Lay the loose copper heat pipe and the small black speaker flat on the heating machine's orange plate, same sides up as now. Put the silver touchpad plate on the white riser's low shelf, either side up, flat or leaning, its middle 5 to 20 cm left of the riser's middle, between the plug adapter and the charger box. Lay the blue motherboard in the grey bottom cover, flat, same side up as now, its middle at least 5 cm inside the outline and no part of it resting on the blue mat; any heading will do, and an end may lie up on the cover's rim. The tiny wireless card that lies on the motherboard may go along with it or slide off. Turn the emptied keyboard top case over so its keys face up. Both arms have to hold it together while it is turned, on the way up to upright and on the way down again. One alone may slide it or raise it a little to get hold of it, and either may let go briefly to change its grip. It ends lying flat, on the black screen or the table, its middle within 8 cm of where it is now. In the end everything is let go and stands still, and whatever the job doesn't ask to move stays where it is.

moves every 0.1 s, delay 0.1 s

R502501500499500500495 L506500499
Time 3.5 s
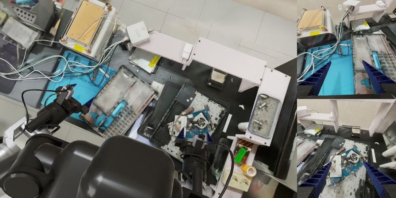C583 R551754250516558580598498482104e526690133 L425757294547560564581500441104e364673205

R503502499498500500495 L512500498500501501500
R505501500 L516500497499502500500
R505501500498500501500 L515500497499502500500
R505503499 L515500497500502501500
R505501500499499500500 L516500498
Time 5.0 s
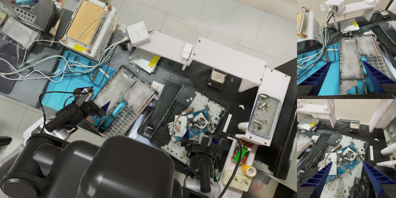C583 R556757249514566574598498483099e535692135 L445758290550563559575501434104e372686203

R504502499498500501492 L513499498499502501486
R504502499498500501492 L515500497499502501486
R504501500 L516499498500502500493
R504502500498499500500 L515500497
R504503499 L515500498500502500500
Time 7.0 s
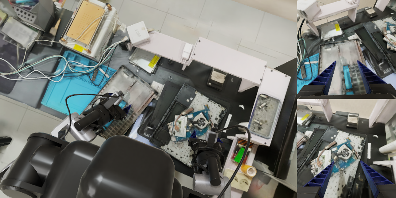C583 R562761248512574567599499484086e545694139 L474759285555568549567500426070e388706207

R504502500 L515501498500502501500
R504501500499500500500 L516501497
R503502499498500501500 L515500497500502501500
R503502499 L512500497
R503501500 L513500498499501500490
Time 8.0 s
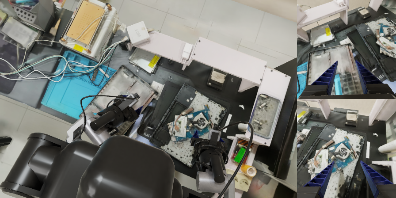C583 R565762247511577563599499484086e549694141 L488760282555570546563501422060e399713210

R503501500 L514501498500502501500
R503501499 L512501497
R503501499499500500495 L513500497499502501489
R503502499498500500495 L514501497499502501489e506505514
R503502500 L515500497500502500494e505505516
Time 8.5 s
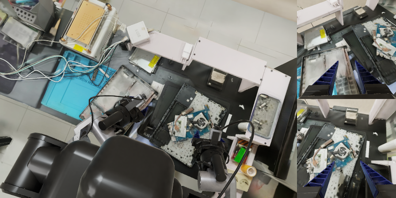C583 R566763247510578562599499484083e550694141 L494760281556571543561501420052e403716215

R502501500 L514501497
R503501499499500501500 L514501497499502501500
R503501499 L515500497e508505516
R504501500 L515500497500502501500e506504518
R502502500499500500500 L512501498500503501500
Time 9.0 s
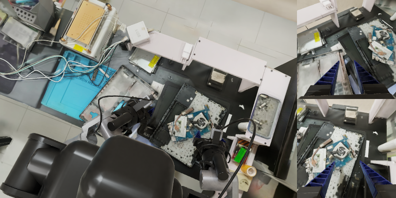C583 R567763247510579561599500485081e552694142 L503760279556572541558501418049e407718222

R502501500 L512501498500502501489
R502501500 L514500497500501501489
R502501499499500500500 L515500496499502500494e508502517
R503501499 L515501497e506502522
R503501500 L514501498500502501500
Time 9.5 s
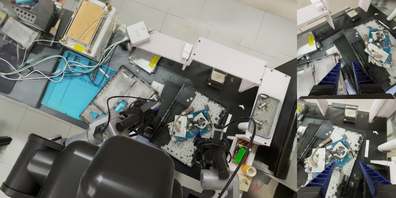C583 R567764247509579560599500485081e553695143 L509760278557573538556500417039e412720228

R503501500499500500500 L514501497500503501500
R502501500 L515500497
R502501500 L512501497499501501500e508500518
R502501499 L512500497499502501492e507499523
R502501500499500500500 L513500499501503501492
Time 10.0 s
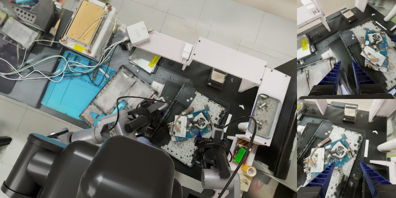C583 R568764247509580559599500485081e554695143 L516761277557574536553500415037e416720235

R502501500 L514501497500502501495
L515501497e512499516
R502501499 L515501497499502501500e511498521
R502501499499500500500 L514501497500503501500
R502501499 L514501498
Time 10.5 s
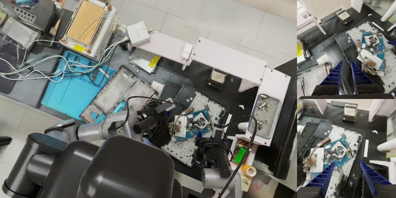C583 R569764246509581558599500485081e555695144 L523761275557575533550500413031e422720243

L513501497500501501500e511497516
R501501500 L512501498500502501500e510495521
R501501500499500501500 L513501499
R501501500 L514502497499502501500
R503500500 L515501496e514495515
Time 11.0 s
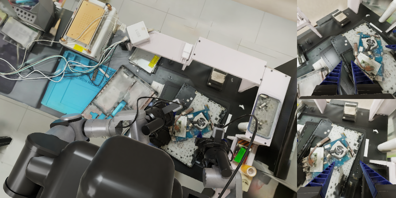C583 R569765246508581558599500485081e556695144 L530762274557576532548500412031e427718248

L514501498e513493518
L513501499501502501500
L513501497
L512501497499502501500
R501501500 L508501498e507493516
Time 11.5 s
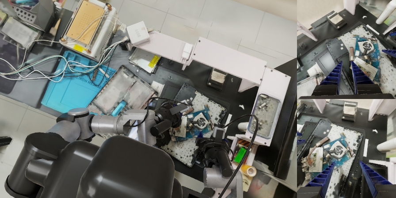C583 R569765246509581558599500485081e556694144 L536762273557576530546500411031e433716253

L506502500e505492518
L505505500
L505506499
L505505499
L505504499e504494511
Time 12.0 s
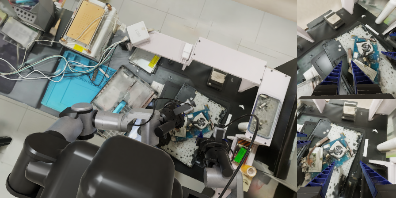C583 R570765246508581557599500485081e556694144 L539764272557577529545500411031e437714258

L505504499e505492514
L504504501
L503504500
L503504499
L504503498e504494509
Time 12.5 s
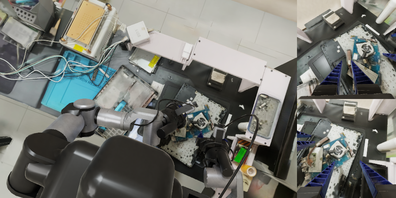C583 R570765246508581557599500485081e556694144 L541766272557577529545500411031e439712261

L504503499e505493512
L503503501
L503504500
L503503499
L504503498e505495507
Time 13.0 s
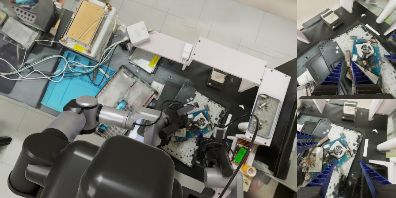C583 R570765246508581557599500485081e556694144 L543768272557577529545500411031e441710263

L504503499e505493509
L502503501
L501502501
hold
hold
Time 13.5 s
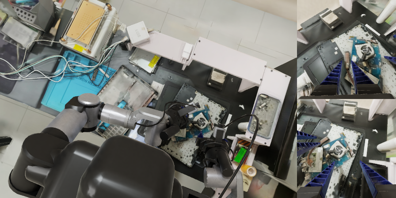C583 R570765246508581557599500485081e556694144 L544769272557577529545500411031e442709265

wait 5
L500502500
L500504500
L499505500500499500500
L499505500
L499503500e502495507
